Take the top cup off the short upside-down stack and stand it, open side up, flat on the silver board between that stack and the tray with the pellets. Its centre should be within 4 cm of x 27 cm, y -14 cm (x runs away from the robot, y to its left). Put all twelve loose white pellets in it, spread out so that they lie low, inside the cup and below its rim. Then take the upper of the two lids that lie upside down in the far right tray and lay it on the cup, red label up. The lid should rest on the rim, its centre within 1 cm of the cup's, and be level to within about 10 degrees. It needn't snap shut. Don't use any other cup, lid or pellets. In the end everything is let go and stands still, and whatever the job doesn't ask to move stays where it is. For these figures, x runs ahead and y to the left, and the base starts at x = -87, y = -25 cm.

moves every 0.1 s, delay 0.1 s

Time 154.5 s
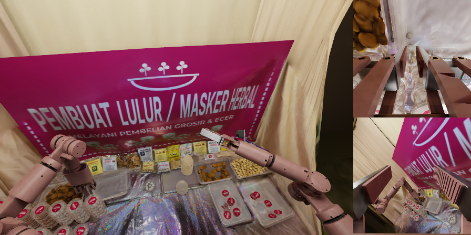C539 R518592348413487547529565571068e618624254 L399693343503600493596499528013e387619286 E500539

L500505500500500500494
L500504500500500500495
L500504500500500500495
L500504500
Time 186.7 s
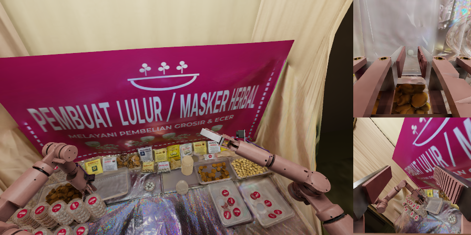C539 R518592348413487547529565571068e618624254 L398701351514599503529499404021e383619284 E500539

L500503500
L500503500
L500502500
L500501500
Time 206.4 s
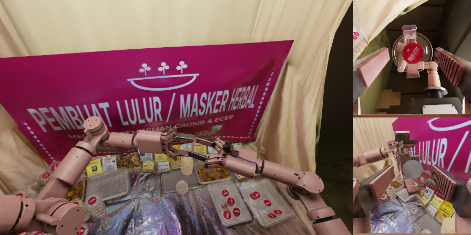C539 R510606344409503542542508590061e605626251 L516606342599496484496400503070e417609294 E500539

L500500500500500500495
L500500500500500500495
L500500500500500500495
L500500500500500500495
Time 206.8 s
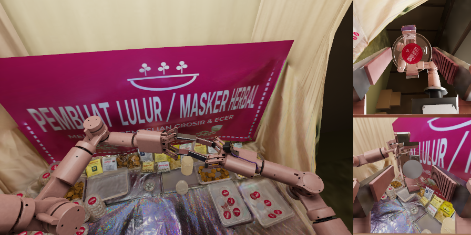C539 R510606344409503542542508590061e605626251 L515606342599496484496400502064e417609294 E500539

L500500500500500500495
L500500500500500500495
L500500500500500500495
L500500500500500500495
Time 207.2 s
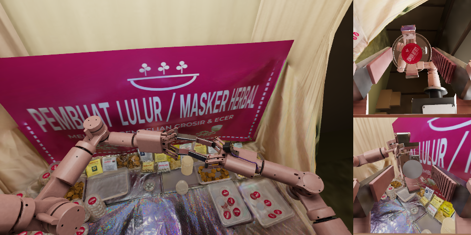C539 R510606344409503542542508590061e605626251 L515606342599496484496400502062e417609294 E500539

L500500500500500500507
hold
hold
hold
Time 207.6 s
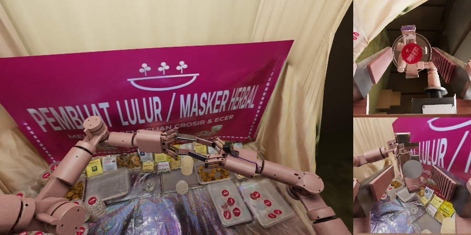C539 R510606344409503542542508590061e605626251 L515606342599496484496400502062e417609294 E500539

R500500500500500500521
R500500500500500500521
R500500500500500500515
hold
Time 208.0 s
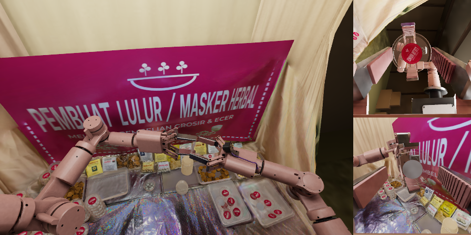C539 R510606344409503542542508590079e605626251 L515606342599496484496400502062e417609294 E500539

hold
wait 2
R510488496
R520475492
R523472490
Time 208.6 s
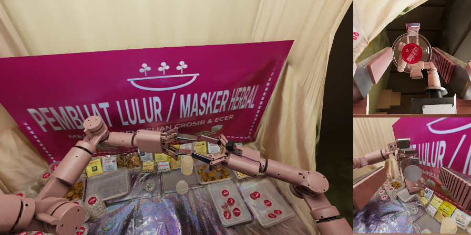C539 R513602343409503542542508590080e607626251 L515606342599496484496400502062e417609294 E500539

R523471490
R524472490
R524472491
R513484495
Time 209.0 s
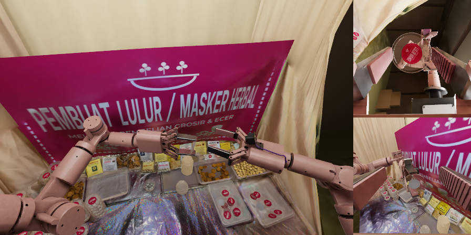C539 R523590338409503542542508590080e616625253 L515606342599496484496400502062e417609294 E500539

R503497499
hold
hold
L501506499501500502500e499500500
L502524498505501507500e497500502
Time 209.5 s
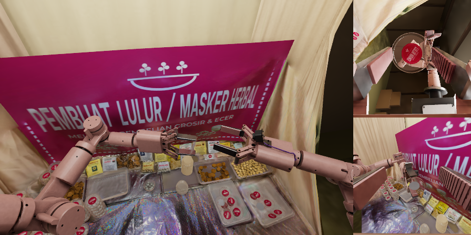C539 R525587337409503542542508590080e619625254 L516606342599496484497400502062e416609294 E500539

L501548496510503514500e494500505
L497569495515504521500e491500506
L489584496519506526500e489500507
L477595498523509530500e487499508
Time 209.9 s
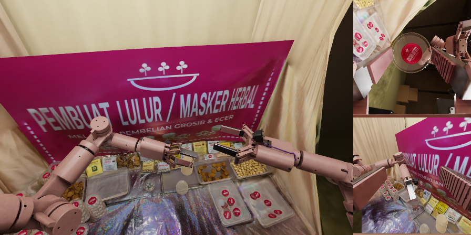C539 R525587337409503542542508590080e619625254 L515629341595523481520404483062e414609296 E500539

L463598504526512532500e487499509
L450595510528515533500e487499509
L440585517529517532500e486499508
L435572523528519530500e487499507
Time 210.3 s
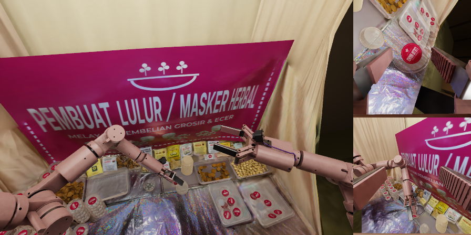C539 R525587337409503542542508590080e619625254 L498670344569570485551437441062e409609300 E500539

L435559526526520529500e488499506
L442543528523519525500e490499505
L452529525519517520500e491499504
L464518520514513515500e493499503
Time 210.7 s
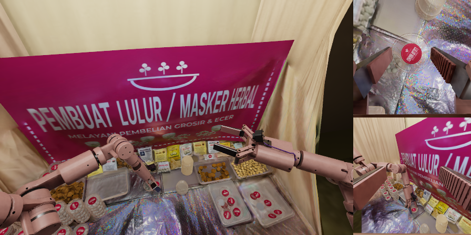C539 R525587337409503542542508590080e619625254 L472692356535594502545486412062e404608302 E500539

L479509512507508509500e497499502
L492503504502503504500e500499501
hold
hold
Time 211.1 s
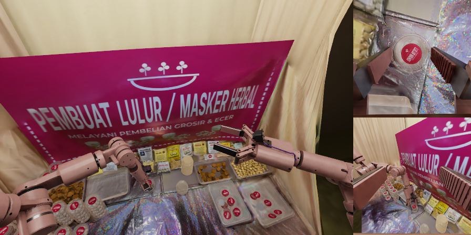C539 R525587337409503542542508590080e619625254 L464697360524597509537499407062e403608303 E500539

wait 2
L501501500
L501502501
L501502501
L502502501
L502502500
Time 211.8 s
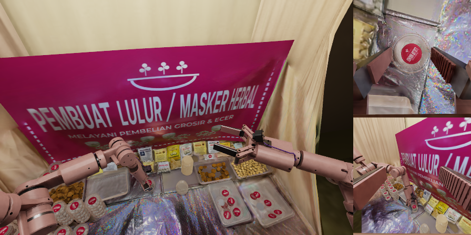C539 R525587337409503542542508590080e619625254 L464697360524597509537499407062e403608303 E500539

L501503500
L500503500
L500503500
L501502500
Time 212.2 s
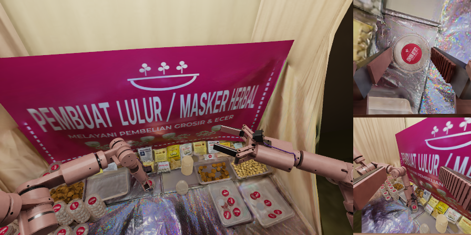C539 R525587337409503542542508590080e619625254 L464698360524597509537499407062e404608303 E500539

L500502500
L500503500
L500502500
hold
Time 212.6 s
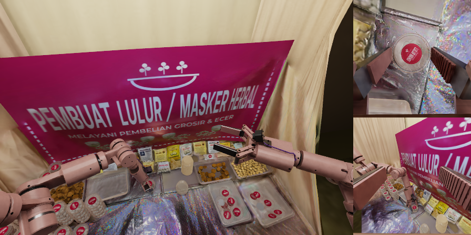C539 R525587337409503542542508590080e619625254 L464699360524597509537499407062e404608303 E500539

hold
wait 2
L500501500500500500514
L500500500500500500512
L500500500500500500509
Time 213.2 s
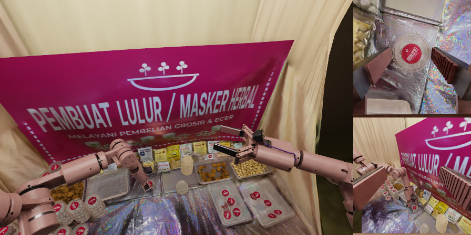C539 R525587337409503542542508590080e619625254 L464700360524597509537499407068e404608303 E500539

hold
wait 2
L498481498
L496463495
L490460490
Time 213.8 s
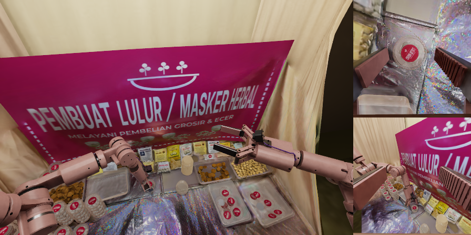C539 R525587337409503542542508590080e619625254 L464694360524597509537499407073e402608303 E500539

L484464483
L482465481
L483465481
L490480490
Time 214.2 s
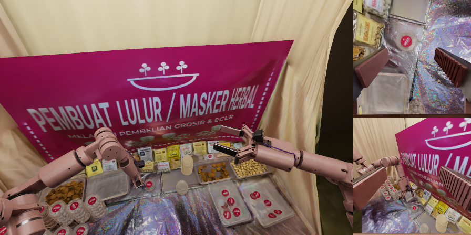C539 R525587337409503542542508590080e619625254 L458677354524597509537500407073e395611301 E500539

L497496498
hold
hold
hold
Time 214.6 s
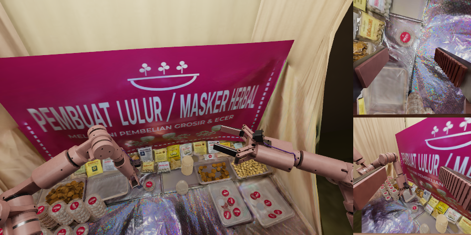C539 R525587337409503542542508590080e619625254 L456674352524597509537500407073e393611300 E500539

hold
hold
hold
hold
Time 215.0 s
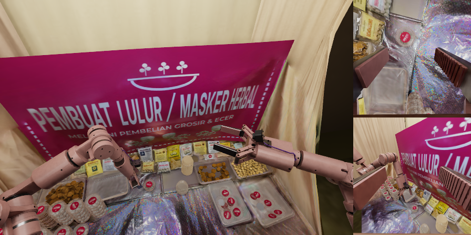C539 R525587337409503542542508590080e619625254 L456674352524597509537500407073e393611300 E500539

hold
hold
hold
hold
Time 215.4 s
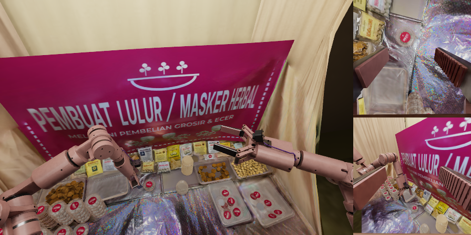C539 R525587337409503542542508590080e619625254 L456674352524597509537500407073e393611300 E500539

hold
hold
hold
hold
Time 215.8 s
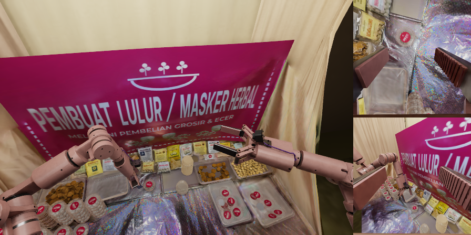C539 R525587337409503542542508590080e619625254 L456674352524597509537500407073e393611300 E500539

done
